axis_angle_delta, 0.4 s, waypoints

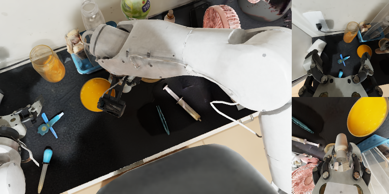R 447 -46 76, -1 0 -100, 71 70 0, 41. L 457 234 200, 80 -15 -58, -16 -99 3, 120. Camera 185 -6 887, 23 -9 -97, -38 -93 0

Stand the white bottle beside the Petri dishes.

right position: 0.1 -0.1 -2.0; rotation: -0.32 -0.92 -0.22 0.1; gripper: 0.0
